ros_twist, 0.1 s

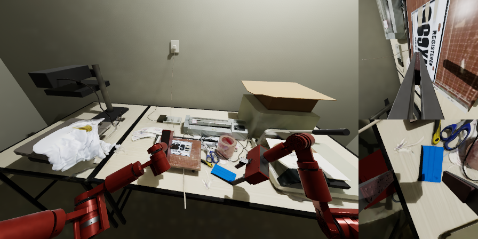R 479 -283 100, 21 37 -90, 87 -50 0, 94. L 658 48 131, 75 -16 -64, -63 14 -77, 0. Base. Camera 107 1 659, 85 0 -53, 0 -100 0

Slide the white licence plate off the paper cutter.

right_twist: {linear: {x: 0.000, y: 0.000, z: 0.000}, angular: {x: 0.00, y: 0.00, z: 0.00}}
right_gripper: {position: 0.094}
left_twist: {linear: {x: 0.145, y: -0.015, z: -0.114}, angular: {x: 0.02, y: 0.00, z: -0.17}}
left_gripper: {position: 0.000}
cmd_vel: {linear: {x: 0.000, y: 0.000}, angular: {z: 0.00}}
